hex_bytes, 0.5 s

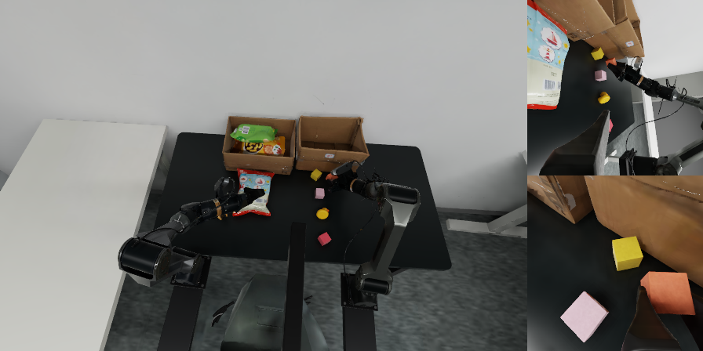R 332 1061 604, -39 70 60, 84 0 54, 33. L -9 871 422, 86 31 42, 39 -91 -14, 99. Camera 1110, 2 86 50, 100 -2 0

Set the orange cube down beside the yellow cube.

77C82D8827FB7DF818FFF80080080080080080000E
